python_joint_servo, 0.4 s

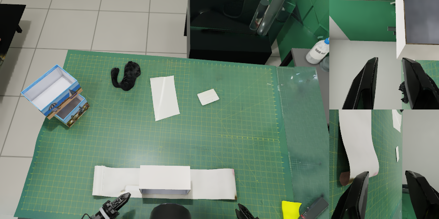R joints 47 -71 -15 1 -42 -45 -39, 155 -266 110, 79 53 -32, 37 0 93, 40. L joints 47 58 30 -24 50 -47 35, 163 170 165, 71 -70 -1, 0 1 -100, 28. Camera 52 38 1151, 44 2 -90, 8 -100 2
right.servo_j([0.825, -1.231, -0.259, 0.012, -0.735, -0.792, -0.678])
right.gripper.move(0.040)
left.servo_j([0.827, 1.004, 0.527, -0.413, 0.881, -0.824, 0.606])
left.gripper.move(0.028)

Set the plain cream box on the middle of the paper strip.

right.gripper.move(0.041)
left.servo_j([0.926, 1.057, 0.696, -0.337, 0.796, -0.933, 0.654])
left.gripper.move(0.029)
